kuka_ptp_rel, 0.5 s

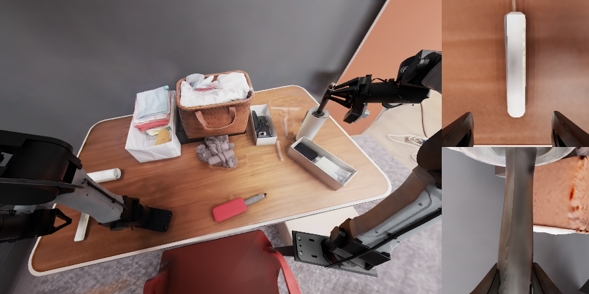R joints -19 111 98 -59 -69 107, 437 -297 255, 42 84 -34, -90 43 -4, 23. L joints 116 82 58 -67 11 95, -68 532 109, 18 8 -98, 34 -94 -2, 59. Camera -47 -29 579, 56 16 -81, 17 -98 -8

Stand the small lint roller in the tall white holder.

R: PTP_REL {A1 -0.07, A2 1.38, A3 -4.52, A4 5.30, A5 -0.18, A6 0.09}
R: GRIP(0.0)
L: GRIP(59.2)
